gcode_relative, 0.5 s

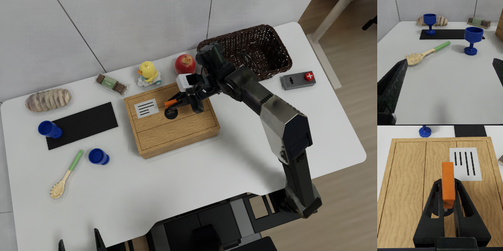R 398 -24 164, 0 91 -41, 100 0 0, 10. L 120 331 111, 100 0 0, 0 -100 2, 92. Camera 132 9 855, 26 -9 -96, -31 -95 0

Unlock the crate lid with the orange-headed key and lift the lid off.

T1 G91 G1 X-1.6 Y0.6 Z-8.4 A0.0 B0.0 C0.0 S0.0
